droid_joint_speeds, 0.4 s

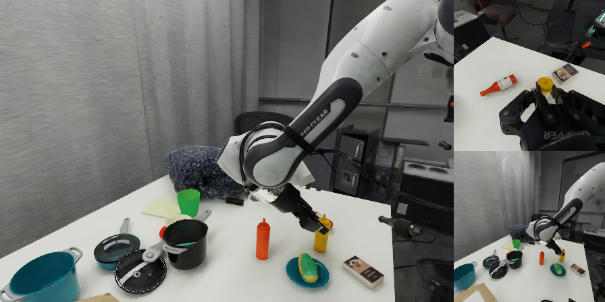R joints -27 46 25 -97 -41 89 -12, 461 -166 76, -66 -39 -64, -50 87 -2, 27. Camera 368 447 487, 51 -80 -32, -84 -54 -1

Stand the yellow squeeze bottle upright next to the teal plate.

[-0.01, 0.00, 0.02, 0.00, -0.02, -0.01, 0.01, 0.29]
